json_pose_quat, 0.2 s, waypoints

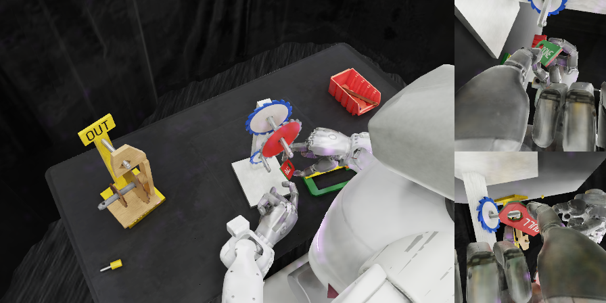R 372 -54 110, 33 64 -69, -86 -10 -50, 36, tips -47 -74 199, -46 -120 200, -24 -78 98, -3 -82 92, 18 -87 80. L 337 28 125, 80 -60 -10, -35 -59 72, 23, tips -44 77 196, -43 106 195, -25 75 101, -5 77 96, 15 81 86. Camera 65 416 960, 44 -35 -83, -61 -80 1
{"right": {"position": [0.372, -0.054, 0.110], "rotation": [0.387, -0.737, 0.550, 0.067], "gripper": 0.036, "thumb": [-0.047, -0.074, 0.199], "index": [-0.046, -0.120, 0.200], "middle": [-0.024, -0.078, 0.098], "ring": [-0.003, -0.082, 0.092], "little": [0.018, -0.087, 0.080]}, "left": {"position": [0.337, 0.028, 0.125], "rotation": [0.446, 0.740, 0.062, 0.500], "gripper": 0.023, "thumb": [-0.044, 0.077, 0.196], "index": [-0.043, 0.106, 0.195], "middle": [-0.025, 0.075, 0.101], "ring": [-0.005, 0.077, 0.096], "little": [0.015, 0.081, 0.086]}}

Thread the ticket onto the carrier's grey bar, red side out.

{"right": {"gripper": 0.024, "thumb": [-0.047, -0.073, 0.199]}, "left": {"position": [0.332, 0.006, 0.126], "rotation": [0.471, 0.733, 0.069, 0.486], "gripper": 0.025, "ring": [-0.005, 0.078, 0.096]}}
